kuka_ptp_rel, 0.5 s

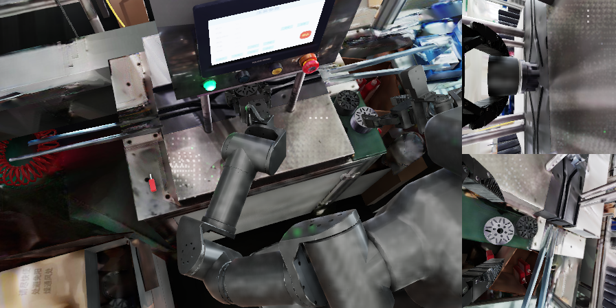R joints 13 -62 18 -138 -84 33 -53, 350 -220 459, 60 9 -79, 13 -99 -1, 105. L joints -22 39 -40 -111 -121 -32 -38, 556 123 501, 85 -18 -50, 21 98 0, 74. Camera 28 394 1423, 35 -15 -93, -40 -92 0

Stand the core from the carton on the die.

L: PTP_REL {A1 -3.60, A2 -3.14, A3 -0.99, A4 5.67, A5 -1.25, A6 -0.38, A7 2.08}
L: GRIP(59.5)
